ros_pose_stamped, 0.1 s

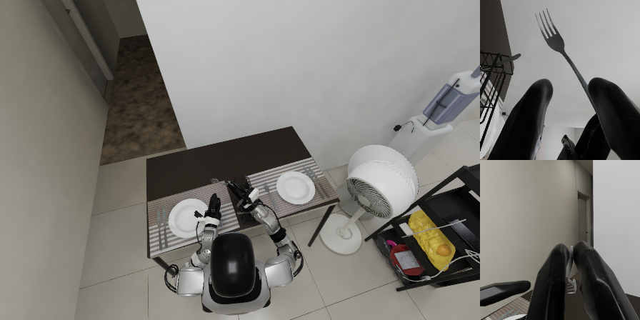R 333 -13 322, 64 65 40, 72 -69 -3, 2. L 320 59 248, 97 -21 9, -4 20 98, 30. Camera -123 -26 1061, 62 -4 -79, -9 -100 -3
right_pose: {position: {x: 0.3328, y: -0.0130, z: 0.3219}, orientation: {x: -0.509, y: -0.203, z: -0.765, w: 0.338}}
right_gripper: {position: 0.0022}
left_pose: {position: {x: 0.3201, y: 0.0588, z: 0.2479}, orientation: {x: 0.483, y: 0.474, z: 0.408, w: 0.613}}
left_gripper: {position: 0.0297}

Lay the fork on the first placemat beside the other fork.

right_pose: {position: {x: 0.3289, y: -0.0022, z: 0.3158}, orientation: {x: -0.500, y: -0.215, z: -0.771, w: 0.331}}
right_gripper: {position: 0.0000}
left_pose: {position: {x: 0.3210, y: 0.0677, z: 0.2547}, orientation: {x: 0.474, y: 0.500, z: 0.394, w: 0.608}}
left_gripper: {position: 0.0308}
